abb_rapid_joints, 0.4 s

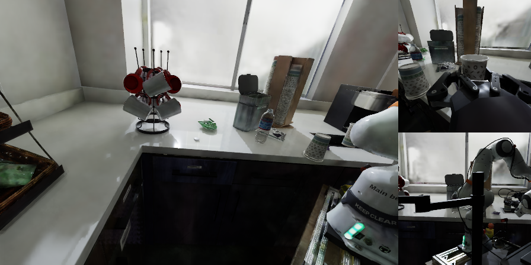R joints -82 20 -32 -138 86 78 25, 476 87 132, 25 97 -2, 97 -25 -3, 68. Camera -655 160 392, 68 60 -42, 70 -71 11
MoveAbsJ [-82.3,20.2,-31.8,-137.8,86.3,78.0,25.0], vmax, fine, tool0;
g_MoveTo 68.4;

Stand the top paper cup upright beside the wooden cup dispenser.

MoveAbsJ [-77.3,18.0,-26.9,-140.5,91.0,83.3,24.5], vmax, fine, tool0;
g_MoveTo 67.8;
